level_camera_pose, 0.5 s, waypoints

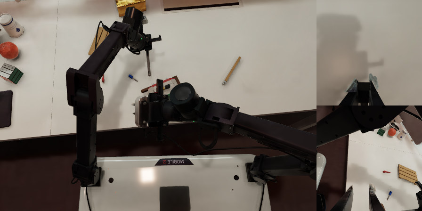R -64 644 212, -87 45 18, 0 -36 93, 19. L -52 823 543, 31 88 35, 95 -32 -3, 16. Camera 902, 0 95 33, 100 1 0
R484661303413545518500464593019 L487706386531588535595468497016

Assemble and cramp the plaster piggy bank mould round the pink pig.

R487681302416531544528456585020 L477707380512598514595485526000
